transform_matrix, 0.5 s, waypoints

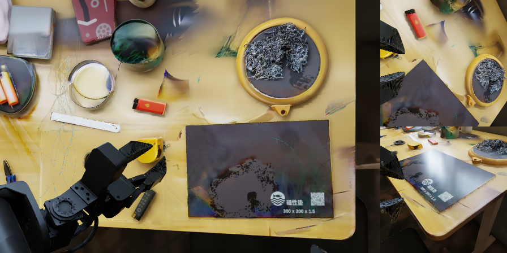R 98 -81 71, 50 58 -64, -42 -48 -77, 32. L 278 228 107, 40 -34 -85, -64 -77 0, 31. Camera 300 -2 863, 4 21 -98, 1 -98 -21
right matrix: 0.758 -0.421 0.499 0.098 -0.653 -0.485 0.582 -0.081 -0.003 -0.767 -0.642 0.071; gripper: 0.032
left matrix: 0.650 -0.644 0.405 0.278 -0.547 -0.765 -0.339 0.228 0.528 -0.001 -0.849 0.107; gripper: 0.031

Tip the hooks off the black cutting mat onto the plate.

done
